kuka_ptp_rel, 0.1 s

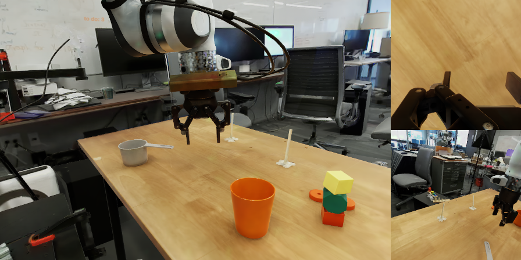R joints -21 18 35 -130 -20 145 -27, 521 140 98, 2 -1 -100, -83 56 -3, 73. Camera 194 -352 313, 50 81 -30, 84 -54 -5

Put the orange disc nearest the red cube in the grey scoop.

PTP_REL {A1 -0.49, A2 0.44, A3 -0.63, A4 0.65, A5 -0.24, A6 -0.09, A7 -1.71}
GRIP(78.1)
